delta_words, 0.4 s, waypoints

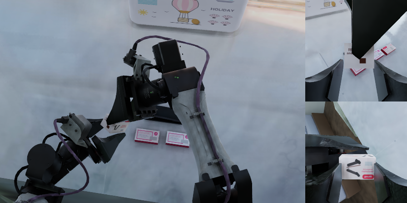R -84 852 340, -83 56 1, 52 78 36, 52. L -97 874 323, 72 2 69, 68 -16 -71, 53. Camera 1033, 0 91 41, 100 0 0

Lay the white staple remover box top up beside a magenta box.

R up 1 away 2 tipaway 1 cw 1 tipright 1 close 41 L left 35 up 3 near 17 tipaway 2 ccw 5 open 1
